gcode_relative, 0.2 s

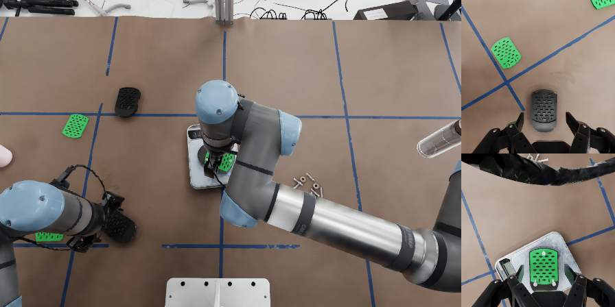R 438 1 61, 0 1 -100, -94 34 0, 87. L 256 287 50, 0 0 -100, 86 -51 0, 88. Camera 192 -21 786, 33 -1 -94, 0 -100 1

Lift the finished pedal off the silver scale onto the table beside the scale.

T1 G91 G1 X-0.1 Y-0.8 Z-2.4 A0.0 B-0.1 C0.0 S87.4
